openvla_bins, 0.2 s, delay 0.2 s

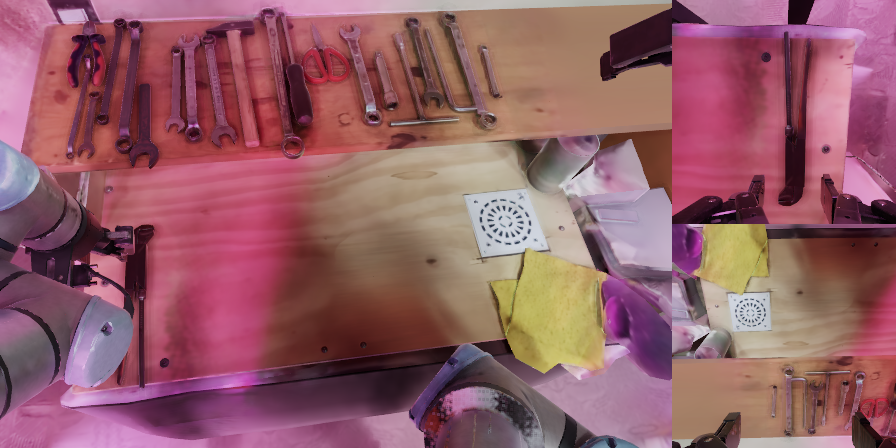R 304 -155 466, -14 -2 99, -99 6 -14, 88. L -359 48 731, -9 30 95, -99 9 -12, 49. Camera 902, 7 -46 -88

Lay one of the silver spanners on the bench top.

128 128 128 128 128 128 255 131 84 129 119 130 128 74
